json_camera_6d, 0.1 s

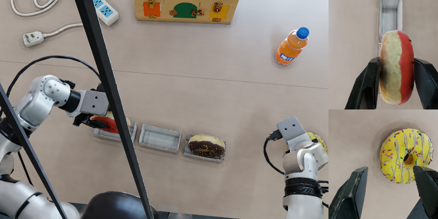R 347 109 846, 23 5 97, 88 -44 -19, 52. L -135 22 791, 63 36 68, -22 93 -29, 36. Camera 917, 0 -29 -96
{"right": {"position": [0.347, 0.109, 0.846], "rotation": [-0.421, -0.896, 0.142, 0.877, -0.442, -0.187], "gripper": 0.052}, "left": {"position": [-0.135, 0.022, 0.791], "rotation": [0.741, -0.032, -0.670, -0.222, 0.931, -0.291], "gripper": 0.036}}

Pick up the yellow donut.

{"right": {"position": [0.353, 0.113, 0.844], "rotation": [-0.410, -0.899, 0.157, 0.877, -0.435, -0.201], "gripper": 0.052}, "left": {"position": [-0.135, 0.022, 0.791], "rotation": [0.741, -0.032, -0.670, -0.222, 0.931, -0.290], "gripper": 0.000}}
